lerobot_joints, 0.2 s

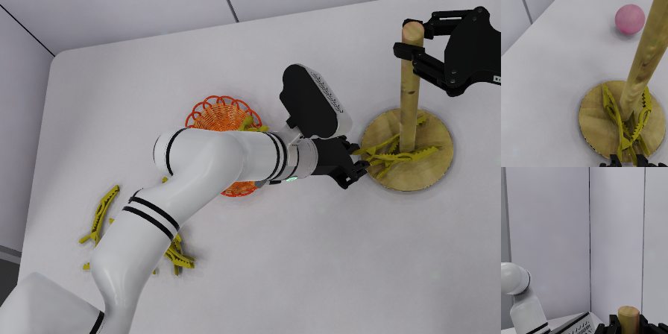R joints 35 112 -62 -52 -82 -79 88, 467 -46 322, 39 91 -9, 92 -40 0, 22. L joints -46 -115 104 48 123 52 -135, 441 24 52, 27 -47 -84, -89 -45 -3, 23. Camera 144 -12 863, 33 22 -92, 2 -97 -22
{"right_j1.pos": 34.8, "right_j2.pos": 112.4, "right_j3.pos": -62.5, "right_j4.pos": -51.8, "right_j5.pos": -81.6, "right_j6.pos": -78.9, "right_j7.pos": 88.4, "right_grip.pos": 35, "left_j1.pos": -46.1, "left_j2.pos": -114.7, "left_j3.pos": 103.9, "left_j4.pos": 47.7, "left_j5.pos": 123.2, "left_j6.pos": 52.0, "left_j7.pos": -135.3, "left_grip.pos": 37}

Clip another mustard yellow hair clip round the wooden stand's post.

{"right_j1.pos": 34.8, "right_j2.pos": 112.4, "right_j3.pos": -62.5, "right_j4.pos": -51.8, "right_j5.pos": -81.6, "right_j6.pos": -78.9, "right_j7.pos": 88.4, "right_grip.pos": 0, "left_j1.pos": -49.3, "left_j2.pos": -115.9, "left_j3.pos": 103.3, "left_j4.pos": 43.8, "left_j5.pos": 122.7, "left_j6.pos": 50.8, "left_j7.pos": -134.9, "left_grip.pos": 16}
